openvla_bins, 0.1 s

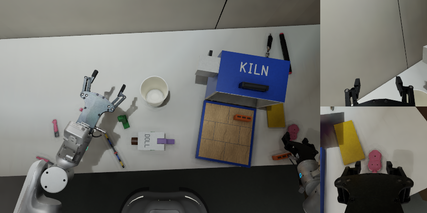R 431 106 798, 23 -44 87, 94 33 -8, 51. L -131 -60 637, 44 -89 12, 89 45 10, 70. Camera 866, -1 -19 -98

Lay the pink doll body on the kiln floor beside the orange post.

127 127 127 128 128 128 181 128 128 128 128 128 128 255
